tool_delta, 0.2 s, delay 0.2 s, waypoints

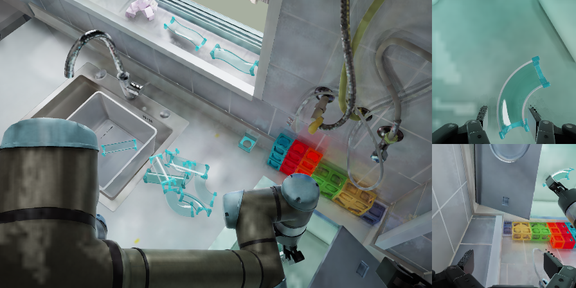R 316 527 40, 30 87 38, -82 3 57, 88. L 179 903 158, 3 98 -19, -38 19 91, 53. Camera 1156, 0 88 47, 100 0 0

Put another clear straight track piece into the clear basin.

L514520395496499515505
